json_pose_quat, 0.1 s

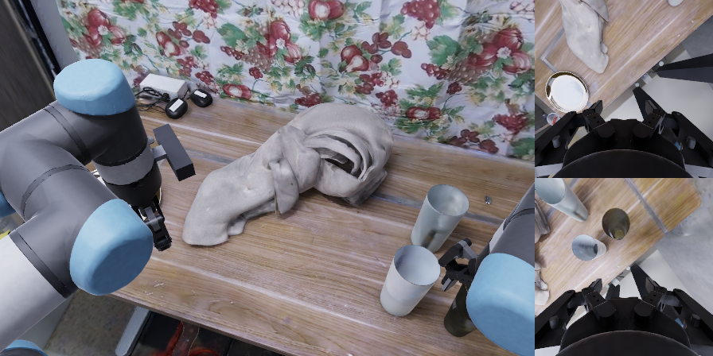R 336 -261 303, 0 -1 -100, -67 -75 1, 85. L 331 245 312, 4 -1 -100, -68 -73 -2, 85. Camera 24 -45 873, 62 19 -76, 29 -96 0
{"right": {"position": [0.336, -0.261, 0.303], "rotation": [0.004, 0.934, -0.356, 0.003], "gripper": 0.085}, "left": {"position": [0.331, 0.245, 0.312], "rotation": [0.004, -0.930, 0.368, -0.019], "gripper": 0.085}}

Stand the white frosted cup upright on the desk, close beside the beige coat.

{"right": {"position": [0.344, -0.259, 0.302], "rotation": [0.003, 0.932, -0.363, 0.003], "gripper": 0.045}}
